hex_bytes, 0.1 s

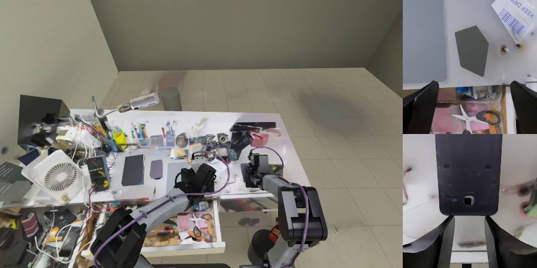R 239 865 477, -2 81 58, 100 0 4, 35. L -25 775 427, 0 65 76, 100 0 0, 84. Camera 886, -1 73 69, 100 1 0

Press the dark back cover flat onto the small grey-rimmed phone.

8088007B37FB8387FF9D080080080080080080004E
